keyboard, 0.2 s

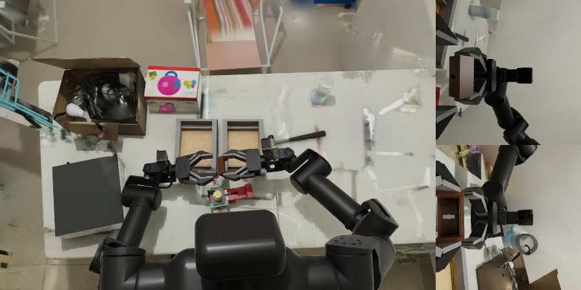R 8 1132 320, -99 14 -8, -6 16 99, 64. L -37 1137 319, 99 -11 7, 6 -16 -99, 78. Camera 1308, -1 94 33, 100 1 0

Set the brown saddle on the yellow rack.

R> a4 r1 w1 j1 x41
